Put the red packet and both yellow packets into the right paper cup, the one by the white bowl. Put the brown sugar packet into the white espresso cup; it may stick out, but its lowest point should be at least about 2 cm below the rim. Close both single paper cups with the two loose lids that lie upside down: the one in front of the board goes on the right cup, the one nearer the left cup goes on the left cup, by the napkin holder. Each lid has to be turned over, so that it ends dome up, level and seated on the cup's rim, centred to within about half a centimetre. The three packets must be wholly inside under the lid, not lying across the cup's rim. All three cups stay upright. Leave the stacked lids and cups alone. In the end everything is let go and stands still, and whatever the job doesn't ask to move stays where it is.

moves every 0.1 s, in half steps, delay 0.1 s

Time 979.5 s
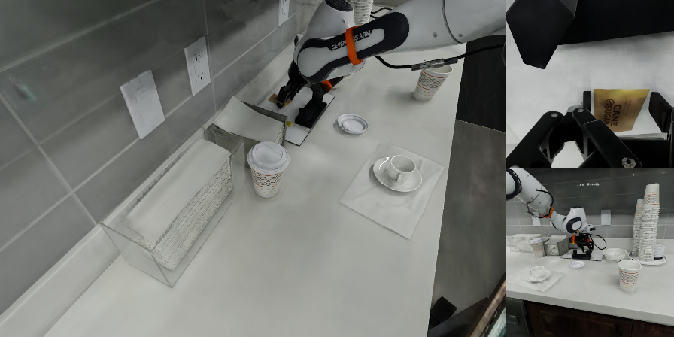C548 R528644452473594522436499423059e612543350

R490504511503500503460
R490504511503500503460
R492506508503500503460
R493508504500500502460
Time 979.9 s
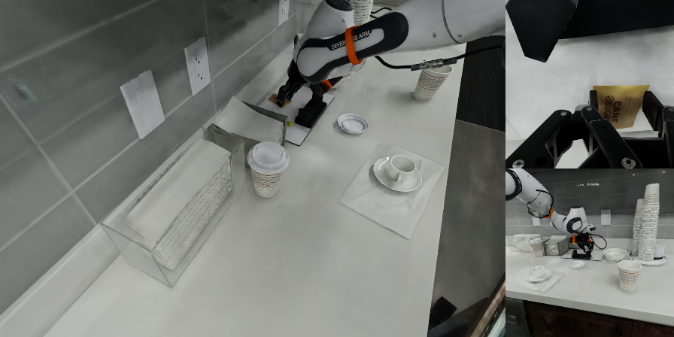C548 R527644453472593523436500423047e612543350

R497508503500500502460
R500508500500500500460
R502508500
R503508497
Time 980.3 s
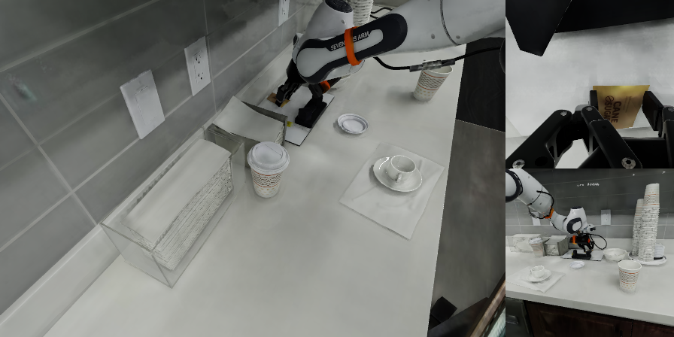C548 R526644454471593524436499424047e612544351

R503508497
R503508497
R503508497
R503508497
R503508497
R503508497
R503508497
R503508497
R503508497
R503508497
R503508497
R503508497
R503508497
R503508497
R503508497
R503508497500500498514
R503508497
R503508497
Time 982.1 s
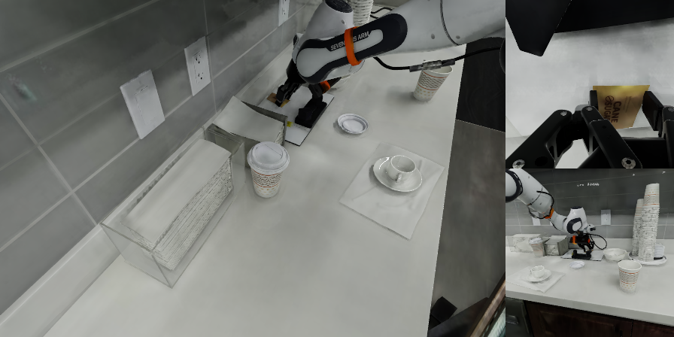C548 R526644454471593524436499423049e612544351

R506506499500500498496
R511504503500500498488
R511504503500500498488
R505508497
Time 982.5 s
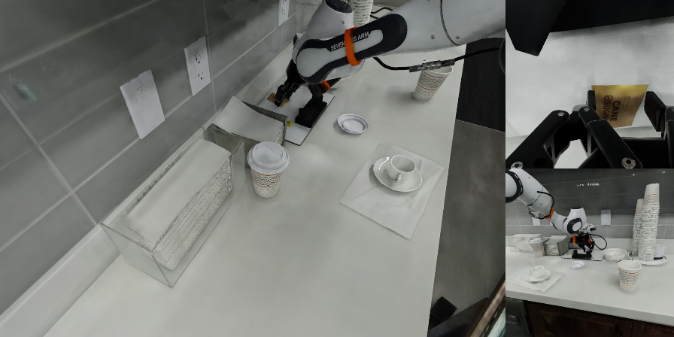C548 R526644454470592524436499424049e612544351

R504508493
R504508493
R504508493
R504508493
R504508493
R504508493
R504508493
R504502493
R504498493
R504486493
R504474493
R506448492
R508424490
R508424490
R508430492
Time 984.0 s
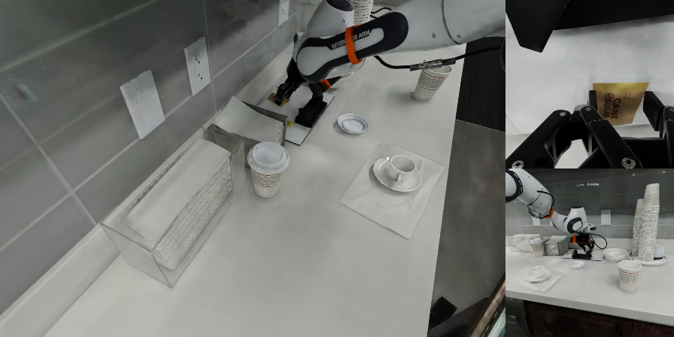C548 R526642455470593524436499423048e613544351

R508444492
R510458491
R510464489
R510464489
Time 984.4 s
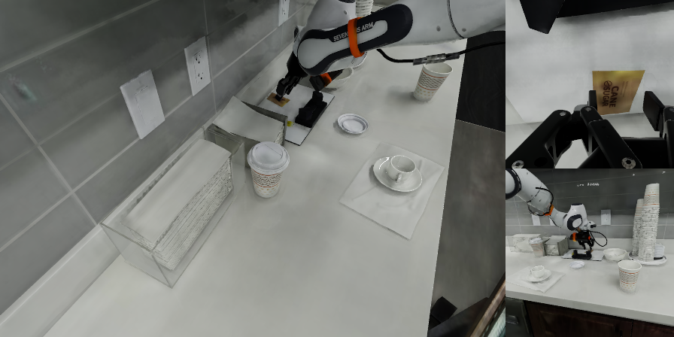C548 R526639455470593524436499423048e613542350

R508466492
R510474491
R508486492
R507498494
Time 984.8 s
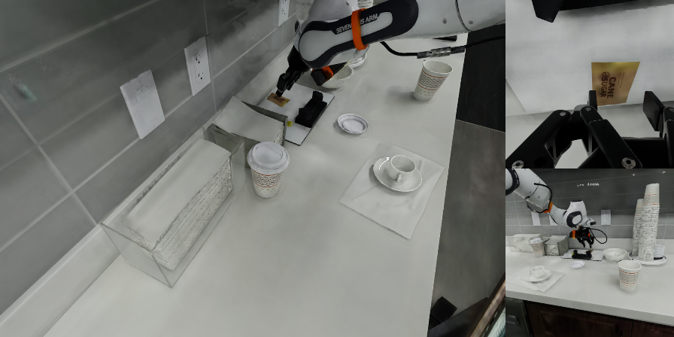C548 R526634454471593523436499423048e614539349

R505506497
R502508501
R499504504
R498500507
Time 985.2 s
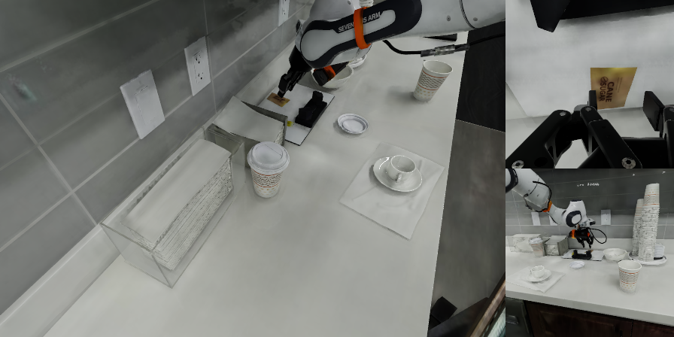C548 R528634453472593522436499423048e614538349

R496498507
R495498505
R493498506
R493498506
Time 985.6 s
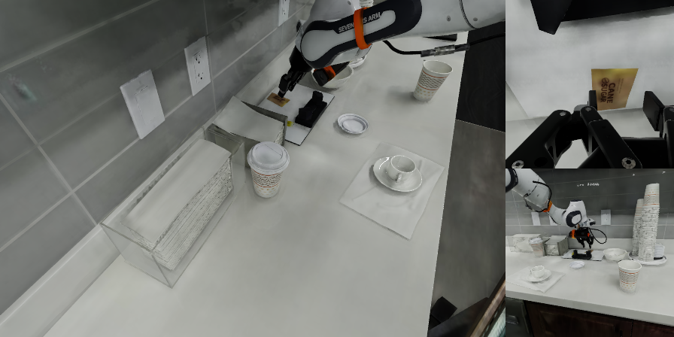C548 R528634453472593522436499423048e614538349

R495500505
R495500503
R495500503
R495502503
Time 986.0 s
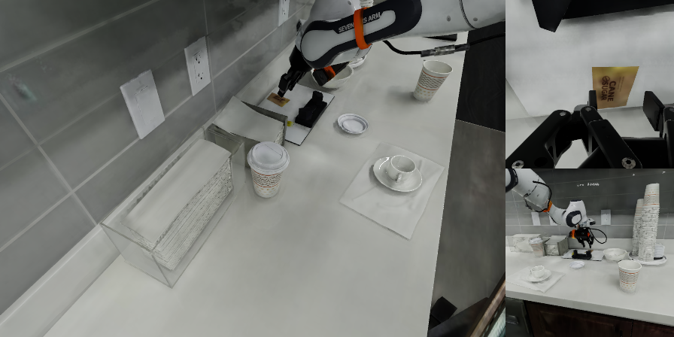C548 R527634453471593523436499423048e614538349

R497502503
R497502503
R497502503
R499504502
R499504502
R499504502
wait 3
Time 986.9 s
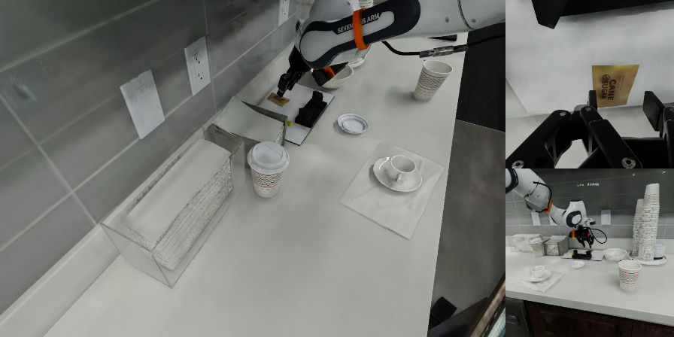C548 R527634454471593523436499423048e614538349

hold
hold
hold
R502514500500504500513
R502528500500506500513
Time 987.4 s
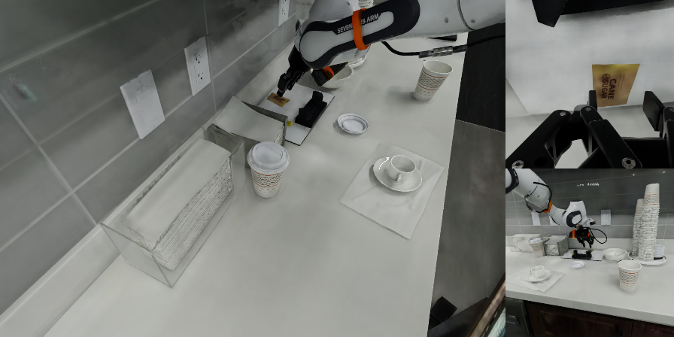C548 R527634454471593523436499423050e614539349

R500538500500504500510
R498540500
R499536502
R499528502
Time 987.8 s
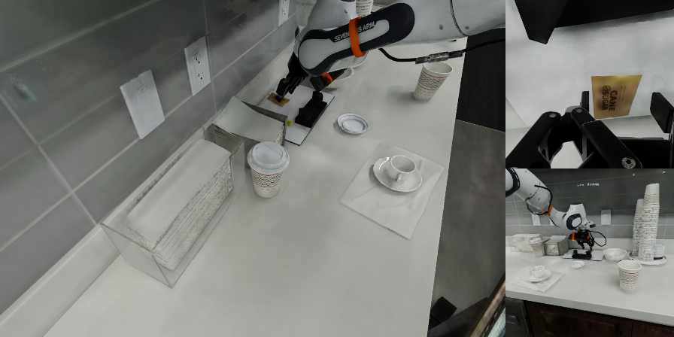C548 R527639453472593523434499425061e613541349

R499520504
R499514502
R497512503
R497512503500500502495
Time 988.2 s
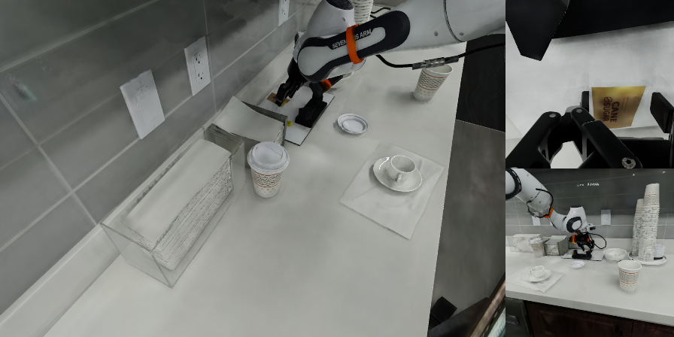C548 R527643453472593523434499425061e613543350

R497510503500500502495
R497508503
R497506503
R499506502
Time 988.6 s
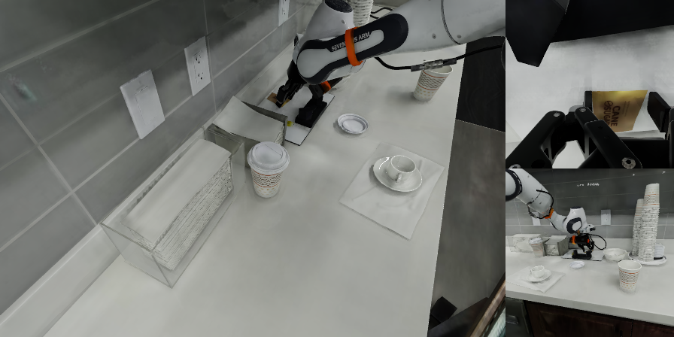C548 R527644453472593523434499425056e612543350

R499506502
R499506502500500502493
R498506500500500502493
R498506500500500502495
R500508498
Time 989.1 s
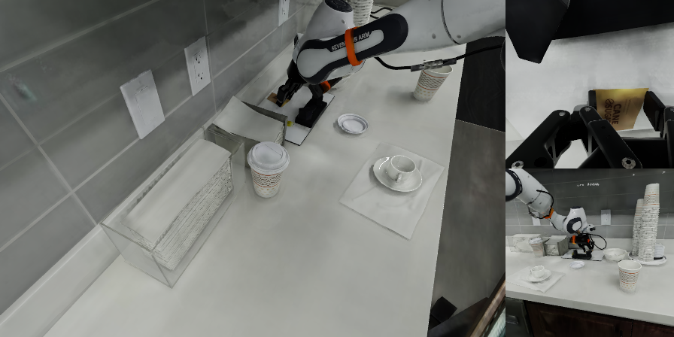C548 R527644454472593524434500425049e612544350

R500508498
R500508498
R501508496
R501508496
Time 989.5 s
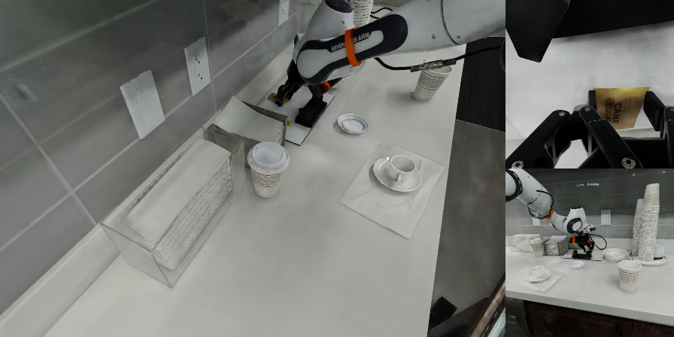C548 R527644454472593524434500425049e612544350

R501508496
R501508496
R501504496
R501502496
R501502496
R501502496
R501502496
R501502496
R501502496
R501502496
R501502496
R501502496
R501502496
R501502496
R501502496
R501502496
R501502496
R501498496
R501494496
R501486496
R501478496
R501478496
R501478496
R501478496
R501478496
R503478495
R503480497
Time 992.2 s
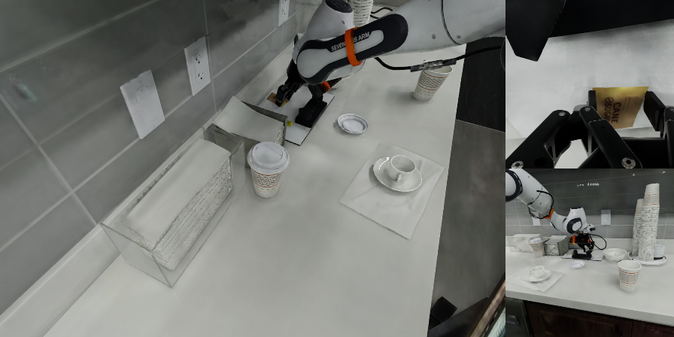C548 R526644454471593524434499425049e612543350

R506482499
R506490499
R506496499
R503502497
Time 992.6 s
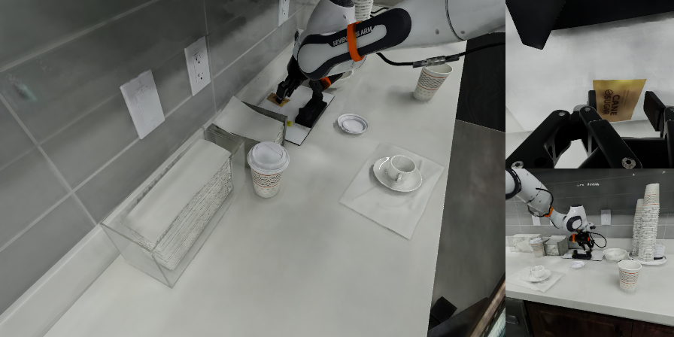C548 R527641454471593524434499425049e613542350

R501504498
hold
hold
hold
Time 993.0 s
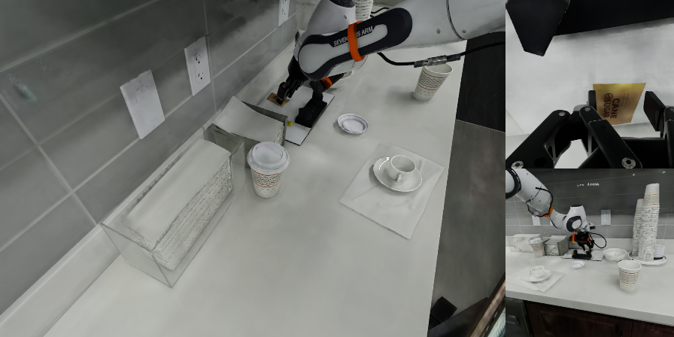C548 R527641453472593523434499425049e613542350

R497498503
R497498503
R497500503
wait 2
R492500508502500500511
R486500512502500500511
R480502518502500500508
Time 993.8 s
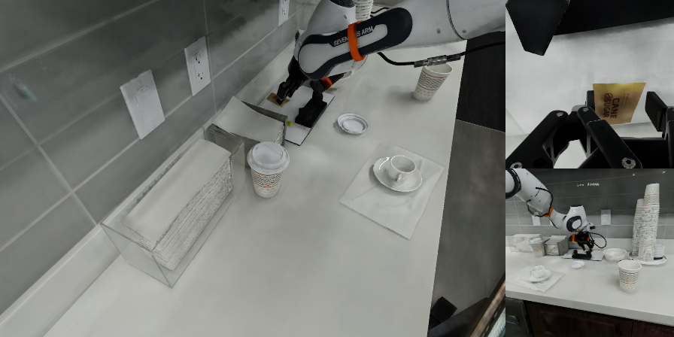C548 R527641453472593523434499425056e613542350

R477504522
R478508520
R484516519
R487524516
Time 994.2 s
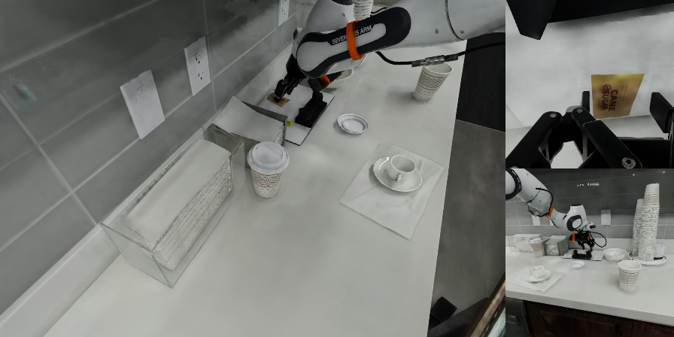C548 R525640454471593524434499425060e613543350

R491526513
R491526513
R491524513
R491522513
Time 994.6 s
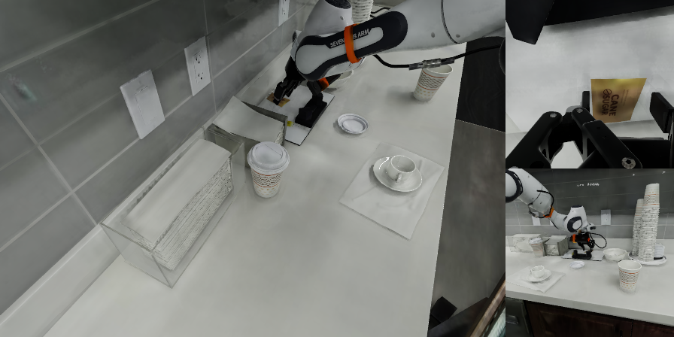C548 R525642454471593523434499425060e612544351

R491518513
R491516515
R491512515
R491512515
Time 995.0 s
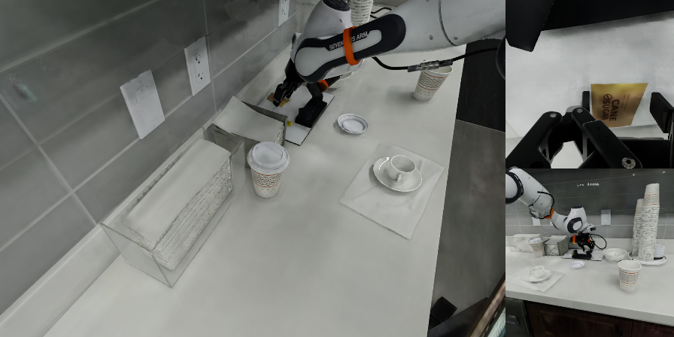C548 R525644454472593523434499425060e612545351

R491510515502502500460
R491510515502502500460
R491510513502502500460
R494510508500502498460
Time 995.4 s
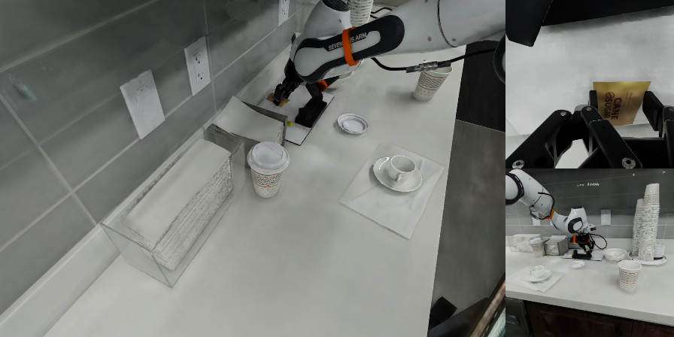C548 R525644455471593524434499425047e612546351

R499510502500502498460
R502510501500502498460
R504510499500502498460
R504510499
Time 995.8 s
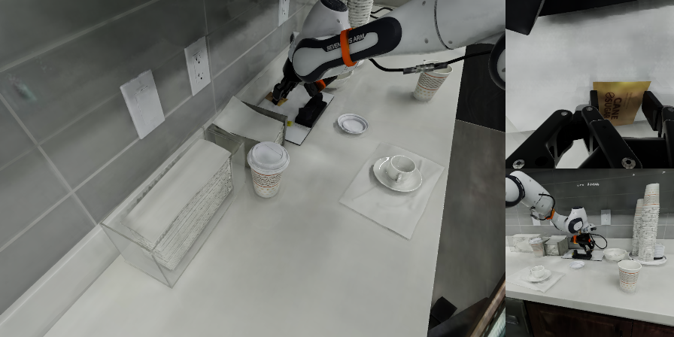C548 R524644456471593524434499425046e611548352

R506510499
R506510499
R506510499
R506510499
